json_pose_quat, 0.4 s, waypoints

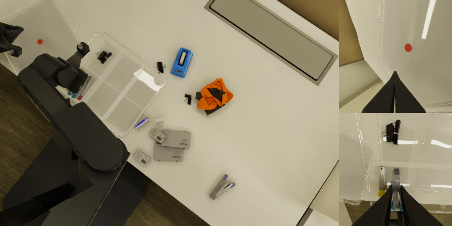R 417 123 71, 11 1 -99, 7 -100 0, 18. L 431 412 53, 70 1 -71, -71 0 -70, 0. Camera 432 -232 832, 10 7 -99, 60 -80 0
{"right": {"position": [0.417, 0.123, 0.071], "rotation": [0.003, -0.998, -0.036, -0.055], "gripper": 0.018}, "left": {"position": [0.431, 0.412, 0.053], "rotation": [0.271, -0.653, 0.655, -0.266], "gripper": 0.000}}

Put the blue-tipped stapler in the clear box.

{"right": {"position": [0.420, 0.117, 0.055], "rotation": [0.003, -0.998, -0.030, -0.053], "gripper": 0.005}, "left": {"position": [0.431, 0.411, 0.053], "rotation": [0.270, -0.654, 0.654, -0.267]}}
